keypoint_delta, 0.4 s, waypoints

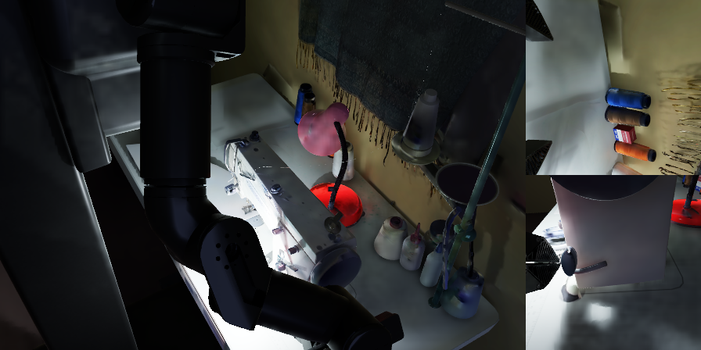R 57 943 583, -33 62 71, 26 79 -56, 0. L -152 856 1245, 79 58 20, 25 -1 -97, 103. Camera 1006, 0 69 73, 100 0 0

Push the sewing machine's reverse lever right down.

R511492485500500501500500501
